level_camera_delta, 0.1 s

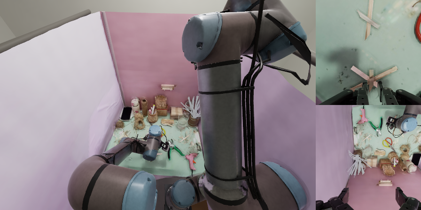R 213 267 493, 3 89 46, -100 1 5, 88. L -7 944 415, 0 100 0, 77 -1 64, 22. Camera 987, 1 71 70, 100 -1 0

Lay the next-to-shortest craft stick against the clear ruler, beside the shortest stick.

L499508499500501500499
